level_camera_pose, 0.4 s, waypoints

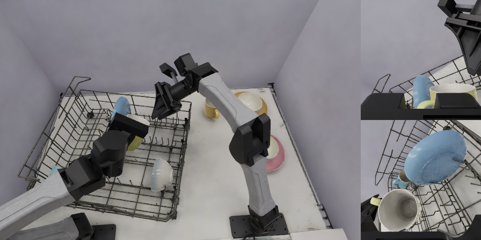R -82 612 439, -85 49 -20, 35 80 50, 49. L -203 569 371, -3 21 98, 83 55 -9, 8. Camera 844, 0 82 57, 100 0 0
R479653360415549480535580550049 L449642343497521598583555491008

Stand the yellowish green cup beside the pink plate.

R475651360420559487543571556050 L449642343497521598583555491000
